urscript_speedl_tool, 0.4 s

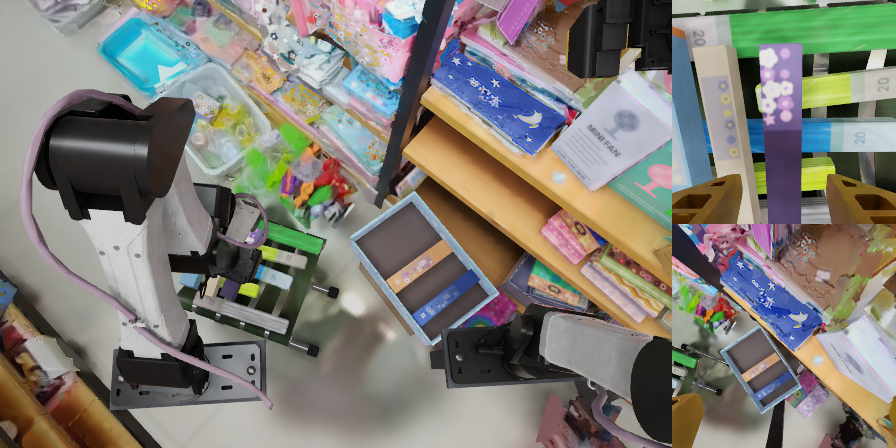R 289 396 293, -1 89 45, 100 -1 4, 94. L -181 855 191, 7 98 19, 93 1 -36, 43. Camera 704, 0 96 28, 100 0 0

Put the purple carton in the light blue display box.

speedl(in_tool([0.000, 0.000, 0.000, 0.00, 0.00, 0.00]), a=5) # right
rq_move(0) # right
speedl(in_tool([-0.007, -0.003, 0.049, 0.00, 0.00, 0.00]), a=5) # left
rq_move(142) # left
